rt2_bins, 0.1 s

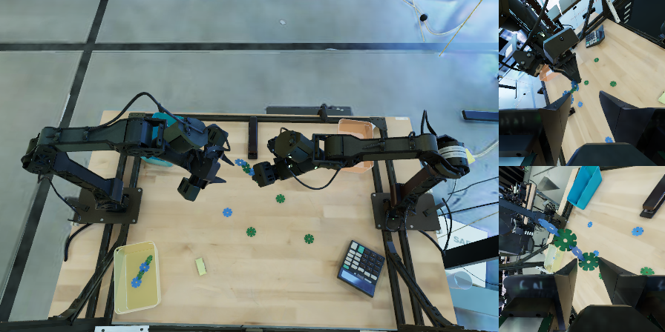R 29 -9 225, 1 71 -70, 46 -63 -63, 31. L 10 86 303, -1 -70 -72, -79 45 -42, 43. Camera -305 16 1027, 42 1 -91, 2 -100 0

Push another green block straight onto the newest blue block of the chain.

0 128 128 128 126 156 100 171 128 128 129 131 154 155 120
